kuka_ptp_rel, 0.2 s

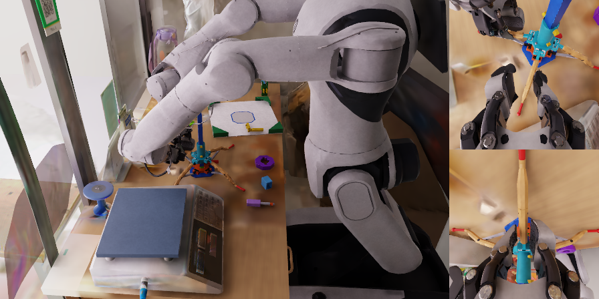R joints 6 -98 -71 -40 111 41 47, 459 -62 48, -21 16 -97, -56 -83 -1, 19. L joints -6 -90 84 -45 22 -40 61, 460 56 111, -20 -74 -64, -96 26 0, 25. Camera 245 1013 825, 6 -81 -58, -100 -7 0

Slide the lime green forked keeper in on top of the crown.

R: PTP_REL {A1 2.70, A2 0.43, A3 0.19, A4 -2.10, A5 0.04, A6 0.38, A7 0.51}
R: GRIP(19.5)
L: GRIP(25.3)
